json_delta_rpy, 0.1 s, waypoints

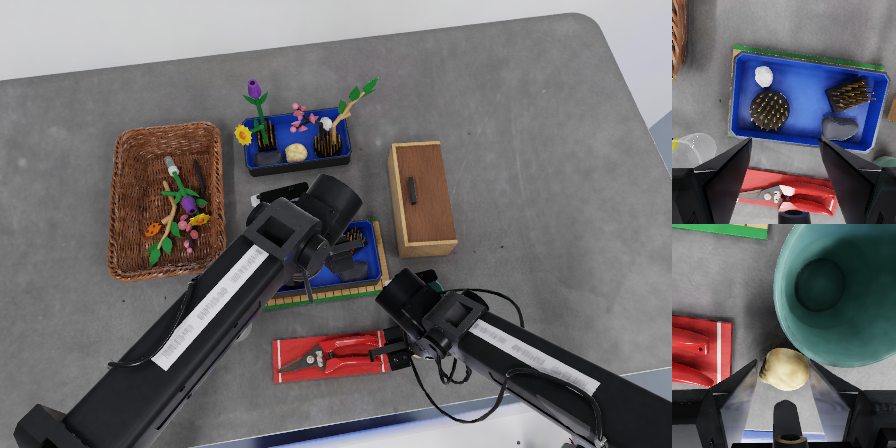R 210 -143 15, 0 -1 -100, 11 -99 1, 43. L 341 24 111, 18 2 -98, 14 -99 1, 63. Camera 161 0 743, 36 -5 -93, -13 -99 0

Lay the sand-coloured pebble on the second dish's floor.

{"right": {"position": {"x": -0.7, "y": -0.4, "z": 17.0}, "rotation": {"roll": 0.2, "pitch": 0.1, "yaw": -0.1}, "grip": 0.00}, "left": {"position": {"x": 0.2, "y": -0.2, "z": -0.3}, "rotation": {"roll": 0.1, "pitch": 0.0, "yaw": -0.4}, "grip": 0.70}}
